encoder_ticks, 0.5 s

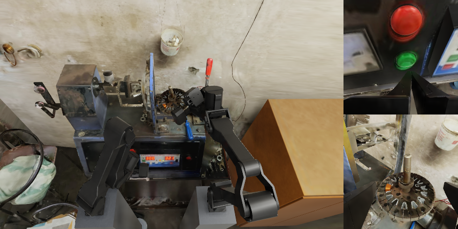R joints 9 68 41 2 -23 -19, 357 -108 215, 77 51 -38, 60 -79 15, 85. L joints -37 134 7 70 -17 -24, 216 129 -119, 59 -8 -80, -14 -99 0, 0. Camera -175 -29 871, 57 -4 -82, -3 -100 3
2148,2817,2519,2067,1785,1828,85,1624,3572,2133,2839,1855,1771,0

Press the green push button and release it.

2148,2817,2519,2067,1785,1828,86,1655,3664,2183,2894,1864,1795,0
